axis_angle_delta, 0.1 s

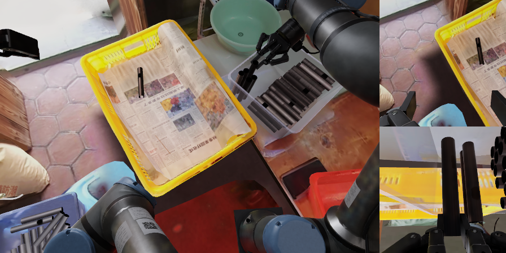R 554 -281 146, -43 72 -54, -86 -51 0, 21. L 367 309 425, 48 2 -87, 0 -100 -2, 88. Camera 69 4 760, 38 -5 -92, -6 -100 3

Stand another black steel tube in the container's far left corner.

right position: 0.0 0.1 -0.2; rotation: 0.04 0.80 0.60 0.2; gripper: 0.0
